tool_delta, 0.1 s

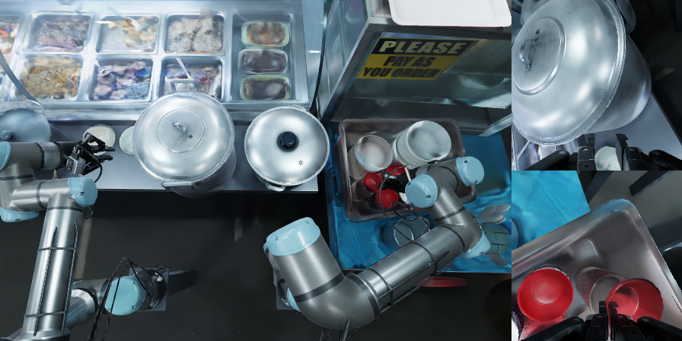R 461 974 249, -29 95 11, -89 -32 34, 4. L -485 876 336, 42 83 36, -36 52 -78, 26. Camera 1242, 0 95 30, 100 0 0

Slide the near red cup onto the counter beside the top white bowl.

R500500500500500500496 L510495502499502501501
